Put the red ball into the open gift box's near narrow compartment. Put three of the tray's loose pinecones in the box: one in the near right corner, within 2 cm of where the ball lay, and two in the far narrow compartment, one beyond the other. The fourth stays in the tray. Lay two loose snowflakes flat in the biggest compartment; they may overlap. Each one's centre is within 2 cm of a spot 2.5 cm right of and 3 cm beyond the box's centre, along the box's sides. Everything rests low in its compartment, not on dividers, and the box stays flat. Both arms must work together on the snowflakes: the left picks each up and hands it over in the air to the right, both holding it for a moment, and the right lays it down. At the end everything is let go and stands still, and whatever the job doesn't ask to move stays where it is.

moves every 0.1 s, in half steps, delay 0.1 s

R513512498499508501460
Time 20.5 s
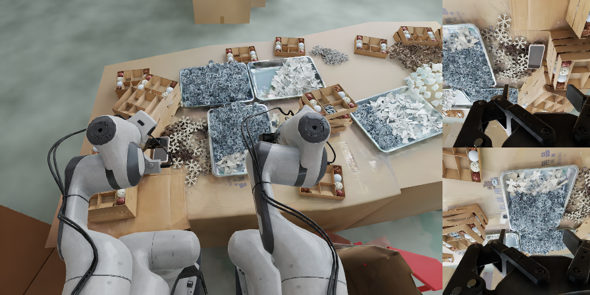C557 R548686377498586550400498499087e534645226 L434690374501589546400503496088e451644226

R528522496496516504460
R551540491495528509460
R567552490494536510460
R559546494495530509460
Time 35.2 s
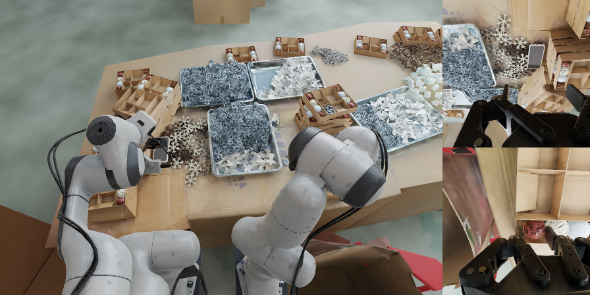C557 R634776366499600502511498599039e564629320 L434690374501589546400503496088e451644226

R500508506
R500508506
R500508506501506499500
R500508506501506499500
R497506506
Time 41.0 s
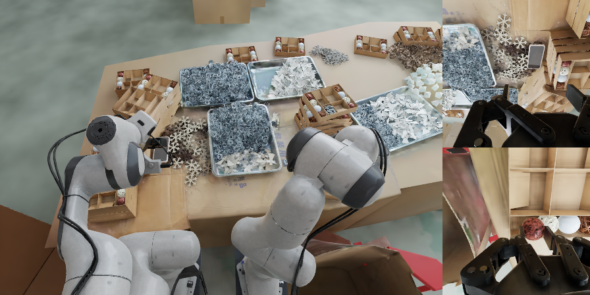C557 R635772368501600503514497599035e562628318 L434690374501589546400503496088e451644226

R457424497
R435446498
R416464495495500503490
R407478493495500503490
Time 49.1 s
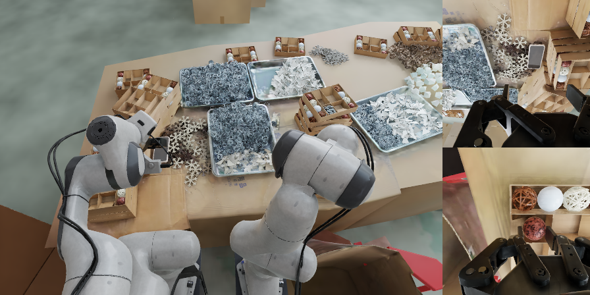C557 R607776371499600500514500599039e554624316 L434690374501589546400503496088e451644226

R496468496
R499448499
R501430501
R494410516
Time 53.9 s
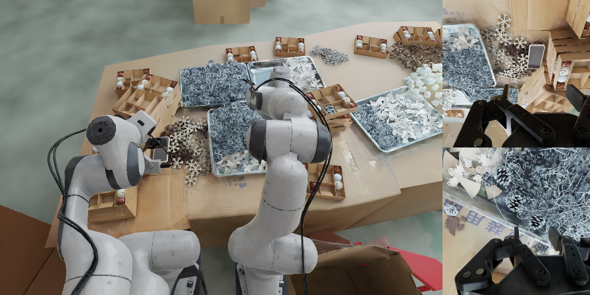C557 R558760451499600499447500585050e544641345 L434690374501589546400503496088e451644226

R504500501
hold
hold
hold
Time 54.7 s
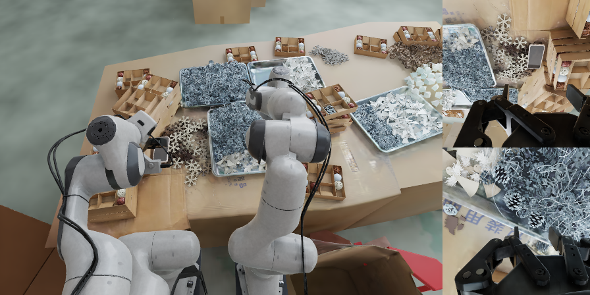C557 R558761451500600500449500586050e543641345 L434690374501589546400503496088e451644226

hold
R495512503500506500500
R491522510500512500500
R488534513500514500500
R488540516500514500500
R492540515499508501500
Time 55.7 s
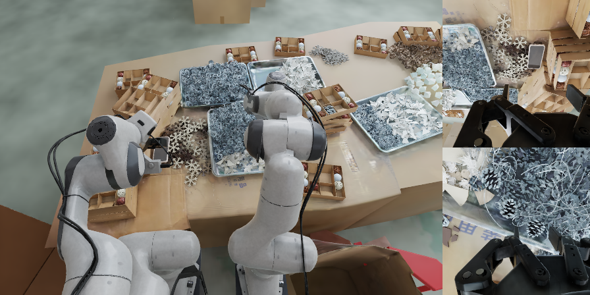C557 R557768452500600499455501589050e542645348 L434690374501589546400503496088e451644226

R498518509
R498520509
R498522509
R498522509
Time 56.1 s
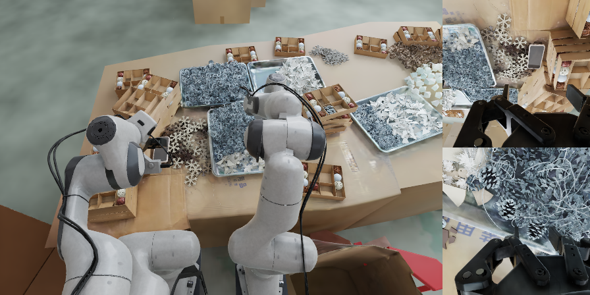C557 R557771452500600499455501589050e543646349 L434690374501589546400503496088e451644226

R498516509
R498510509
R498506509
R498504509
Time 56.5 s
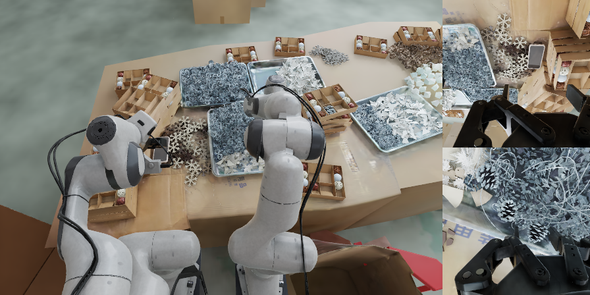C557 R557773452500600499455501589050e543646350 L434690374501589546400503496088e451644226

R498504509
R497504506
R497504506
R497504506
R497504506
R496504504
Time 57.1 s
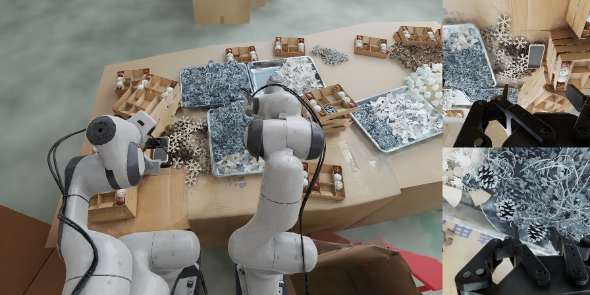C557 R557773453500600500456500590050e543647350 L434690374501589546400503496088e451644226

R496504502
R496504502
R496502502
R494502500501500501460
R494502500501500501460
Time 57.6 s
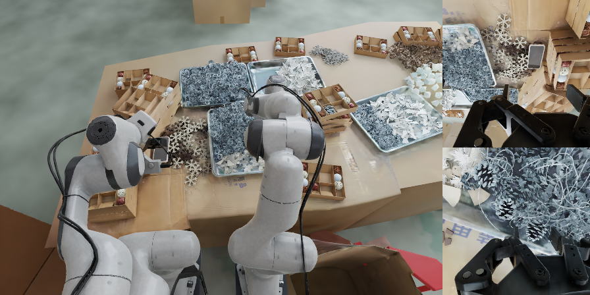C557 R557773453500600500456500590049e543647351 L434690374501589546400503496088e451644226

R496504499500500500460
R497504495499500501463
R498502493499500501468
R498502493499500501469
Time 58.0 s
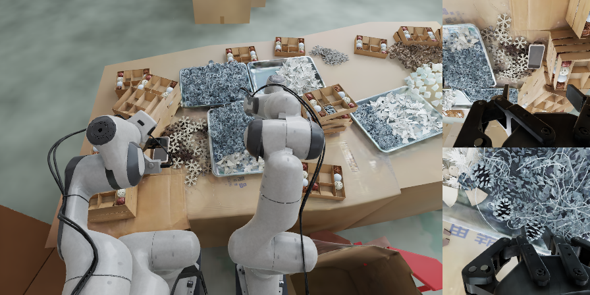C557 R557773454500600500456499590031e543647351 L434690374501589546400503496088e451644226

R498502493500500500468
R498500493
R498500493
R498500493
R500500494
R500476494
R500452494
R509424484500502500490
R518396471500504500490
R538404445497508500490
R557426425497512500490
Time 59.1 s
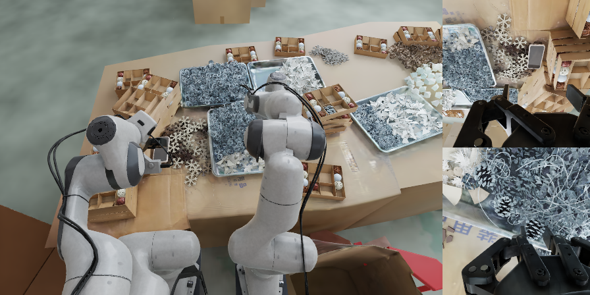C557 R558767453500600501457499590031e543645348 L434690374501589546400503496088e451644226

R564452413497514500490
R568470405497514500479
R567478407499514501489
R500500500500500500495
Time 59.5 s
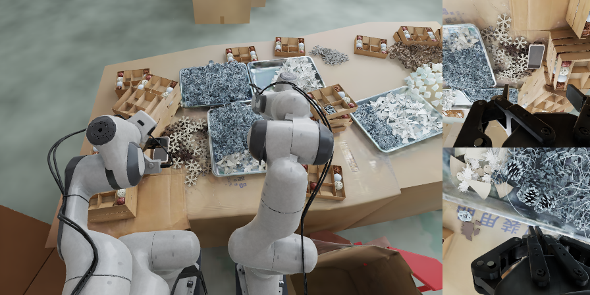C557 R567763443500600499463501593003e544638342 L434690374501589546400503496088e451644226

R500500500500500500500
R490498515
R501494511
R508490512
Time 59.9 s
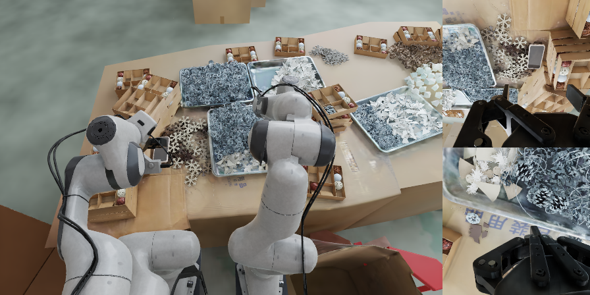C557 R567764440500600498464502593000e544637341 L434690374501589546400503496088e451644226

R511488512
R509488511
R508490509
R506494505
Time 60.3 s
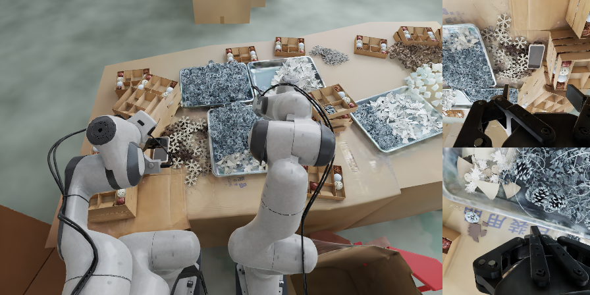C557 R567763441500600498464501593000e544637341 L434690374501589546400503496088e451644226

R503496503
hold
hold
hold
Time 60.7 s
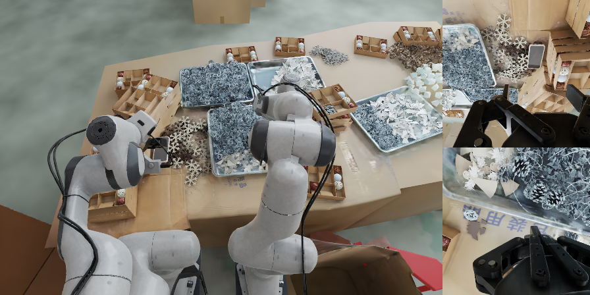C557 R568763442500600499465501594000e544637341 L434690374501589546400503496088e451644226

hold
R494500497500492500540
R490500499500484500540
R482500502500468500540
R478498504500456500538
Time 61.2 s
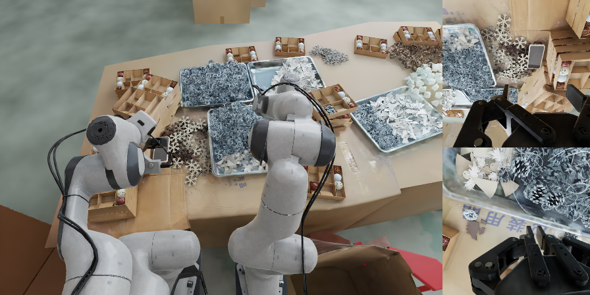C557 R567763442500600499462501592016e544637341 L434690374501589546400503496088e451644226

R476498506500446500529
R476496508500442500520
R478496510500440500511
R478496510500440500500
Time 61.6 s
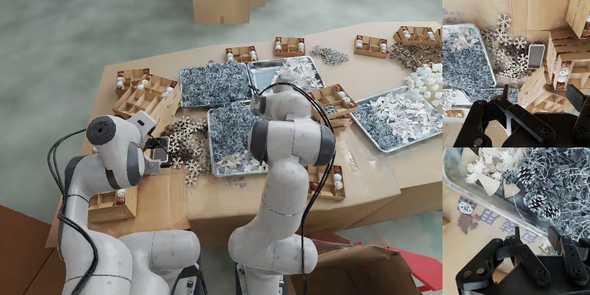C557 R563762443499600499441500581049e544637341 L434690374501589546400503496088e451644226

R478496510500440500500
R478498510499440499500
R479498508499440499500
R481500510499444499500
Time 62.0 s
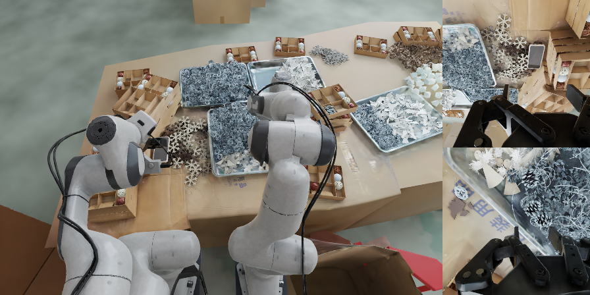C557 R559762444499600500421500561050e544637341 L434690374501589546400503496088e451644226

R486500506499456499500
R489500506499460499500
R490500505499460499500
R490500505499462499500
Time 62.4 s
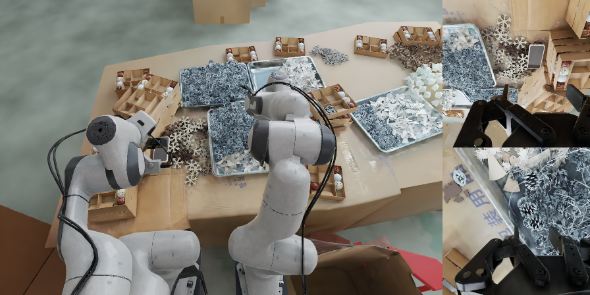C557 R555761445499600500410500543050e544638341 L434690374501589546400503496088e451644226

R490500505499464499500
R490500505499468499500
R495502503499476499500
R500502503499484499500
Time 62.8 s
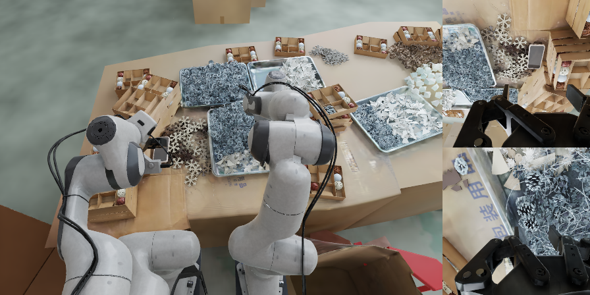C557 R553761446499600500404500529050e544638341 L434690374501589546400503496088e451644226

R503502503499490499500
R504502501499492499500
R504502501499492499500
R503502500499492499500
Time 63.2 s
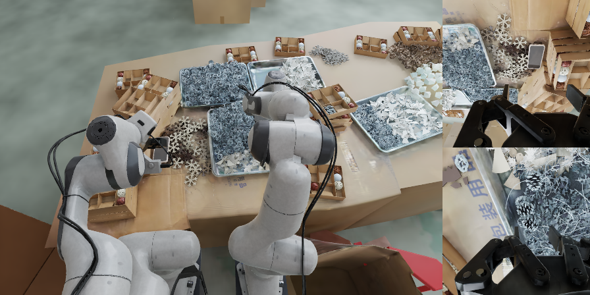C557 R553761446500600500404500527050e544638342 L434690374501589546400503496088e451644226

R503502500497494500500
hold
hold
hold
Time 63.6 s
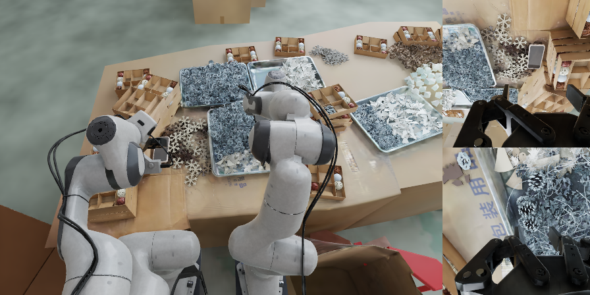C557 R554761446500600499403500524050e545638342 L434690374501589546400503496088e451644226

hold
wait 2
R499512501
R499526504
R500536506
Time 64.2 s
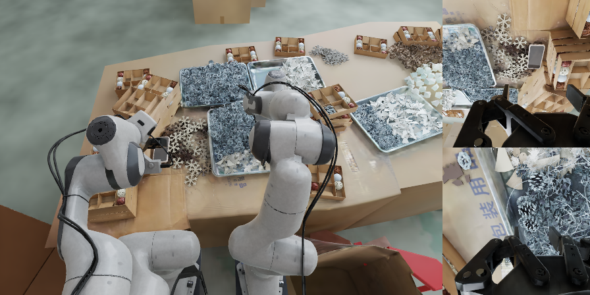C557 R553762446500600498403500523050e545639342 L434690374501589546400503496088e451644226

R499540507
R500538508
R501534511506502500500
R501524511507502498500
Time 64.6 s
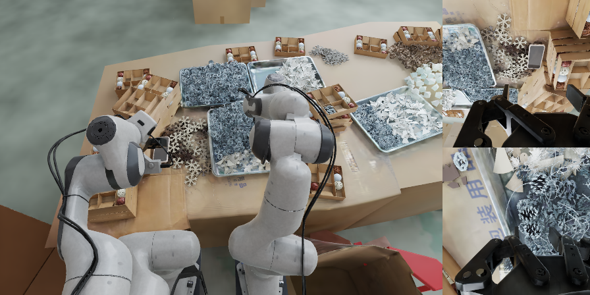C557 R553767445499600496403500523050e546641345 L434690374501589546400503496088e451644226

R502520510507502498500
R502518510507502498500
R502518507507502498500
R502520507507502498500
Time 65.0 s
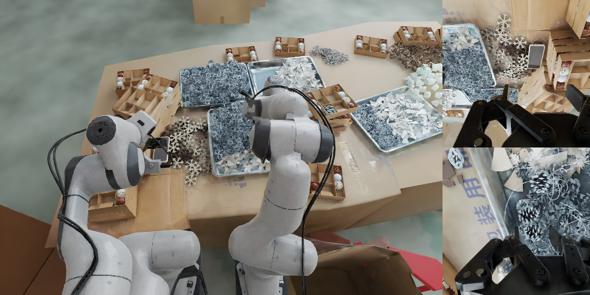C557 R553770446499600497403500523050e546642346 L434690374501589546400503496088e451644226

R503522505506502500500
R502522504
R503518505
R503510505505502497500
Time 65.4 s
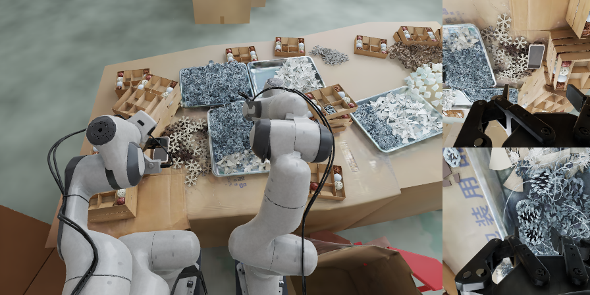C557 R553773446499600497403499523050e546643347 L434690374501589546400503496088e451644226

R503506505505502497500
R505502507507502498500
R502502507507502498500
R503502505507502498500
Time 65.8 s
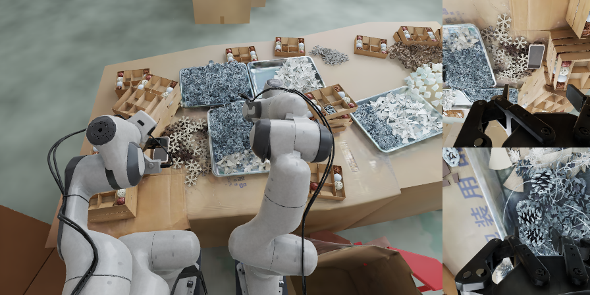C557 R553774446499600497403500523050e546644347 L434690374501589546400503496088e451644226

R501502501
R501504499
R500502497
R500502494
